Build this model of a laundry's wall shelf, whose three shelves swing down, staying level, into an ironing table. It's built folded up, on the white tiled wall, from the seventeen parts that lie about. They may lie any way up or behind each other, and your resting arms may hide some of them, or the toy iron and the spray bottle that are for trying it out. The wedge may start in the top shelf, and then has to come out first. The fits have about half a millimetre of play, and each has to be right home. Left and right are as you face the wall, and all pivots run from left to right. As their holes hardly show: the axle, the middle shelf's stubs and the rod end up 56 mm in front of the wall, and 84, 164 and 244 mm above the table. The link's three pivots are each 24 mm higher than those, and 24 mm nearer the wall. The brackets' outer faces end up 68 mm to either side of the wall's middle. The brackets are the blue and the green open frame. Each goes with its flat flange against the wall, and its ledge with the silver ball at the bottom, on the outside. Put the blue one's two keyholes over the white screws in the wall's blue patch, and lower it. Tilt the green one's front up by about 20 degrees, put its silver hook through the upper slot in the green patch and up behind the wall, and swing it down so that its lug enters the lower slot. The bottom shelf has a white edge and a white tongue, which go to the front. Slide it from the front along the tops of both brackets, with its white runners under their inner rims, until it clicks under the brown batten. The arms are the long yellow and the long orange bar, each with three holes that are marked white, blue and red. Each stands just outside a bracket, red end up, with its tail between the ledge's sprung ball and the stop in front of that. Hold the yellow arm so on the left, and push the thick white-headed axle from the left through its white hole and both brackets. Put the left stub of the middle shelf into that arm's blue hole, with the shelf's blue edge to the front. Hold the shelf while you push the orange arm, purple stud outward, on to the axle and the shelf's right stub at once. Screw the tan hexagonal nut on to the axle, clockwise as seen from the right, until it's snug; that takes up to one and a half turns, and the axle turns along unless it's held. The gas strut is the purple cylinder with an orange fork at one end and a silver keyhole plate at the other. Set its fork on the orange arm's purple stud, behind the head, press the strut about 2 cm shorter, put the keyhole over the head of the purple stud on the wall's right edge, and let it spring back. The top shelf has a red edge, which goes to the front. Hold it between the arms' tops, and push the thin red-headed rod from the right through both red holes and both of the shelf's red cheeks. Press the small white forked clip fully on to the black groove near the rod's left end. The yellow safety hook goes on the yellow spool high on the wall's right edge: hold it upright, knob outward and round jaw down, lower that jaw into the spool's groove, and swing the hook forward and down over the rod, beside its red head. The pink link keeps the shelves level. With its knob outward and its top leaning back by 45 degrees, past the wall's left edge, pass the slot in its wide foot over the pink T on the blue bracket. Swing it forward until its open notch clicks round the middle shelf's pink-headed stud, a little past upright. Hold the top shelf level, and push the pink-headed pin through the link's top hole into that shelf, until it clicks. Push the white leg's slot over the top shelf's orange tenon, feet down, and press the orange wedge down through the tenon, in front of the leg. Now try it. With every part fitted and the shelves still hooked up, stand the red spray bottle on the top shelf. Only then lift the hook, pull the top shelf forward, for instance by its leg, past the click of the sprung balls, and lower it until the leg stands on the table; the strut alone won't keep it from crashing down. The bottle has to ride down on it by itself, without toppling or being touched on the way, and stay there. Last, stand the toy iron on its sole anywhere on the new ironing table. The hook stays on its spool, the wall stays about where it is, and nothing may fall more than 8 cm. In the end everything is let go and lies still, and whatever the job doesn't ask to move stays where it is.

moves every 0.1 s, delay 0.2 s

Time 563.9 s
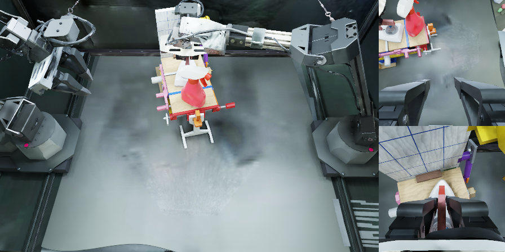C557 R500660419501586552400499505010 L444625359560580500501500600034

hold
R500500500500500500517
R500500500500500500517
R500500500500500500513
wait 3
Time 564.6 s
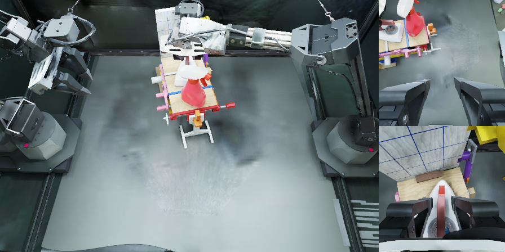C557 R500660419501586552400499505025 L444625359560580500501500600034

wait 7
R500490499
R501481498
R500466497
R499454496
R502456494494502506500
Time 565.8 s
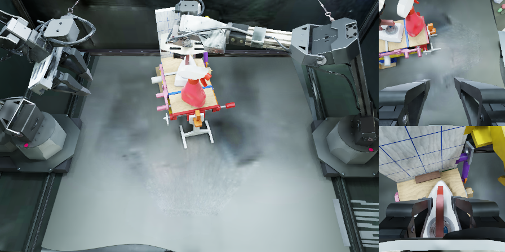C557 R501658419503586551400500506025 L444625359560580500501500600034

R506466493488506510500
R513479493484508512500
R519487497483510513500
R524497497483510513500
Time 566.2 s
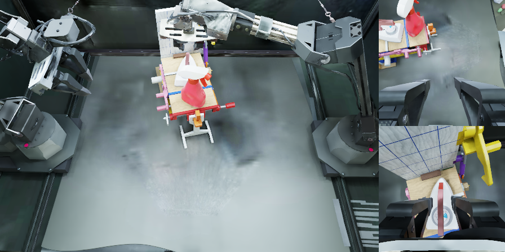C557 R501646415498590544401494509025 L444625359560580500501500600034

R525505495483510512500
R525509492482509512500
R526512492482510512500
R527515492482510512500
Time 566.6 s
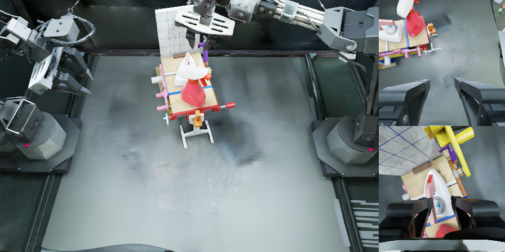C557 R509645412488596526404482523025 L444625359560580500501500600034

R526517491482510513500
R526519491482510512500
R526519491482510512500
R526521491481509512500
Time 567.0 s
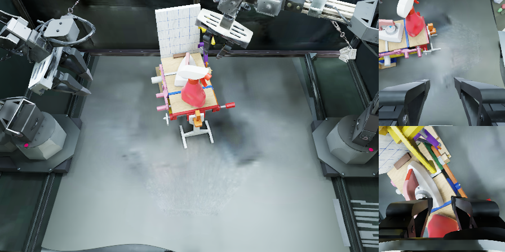C557 R519650408475597508412474539025 L444625359560580500501500600034

R526522491481509513500
R525523491481510512500
R524523491481511512500
R523524490481511512500
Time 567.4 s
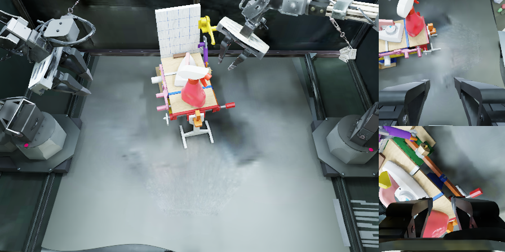C557 R528657404461591491421471554025 L444625359560580500501500600034

R523524491481511513500
R522524491481511512500
R521525491481511512500
R519524491480511512500
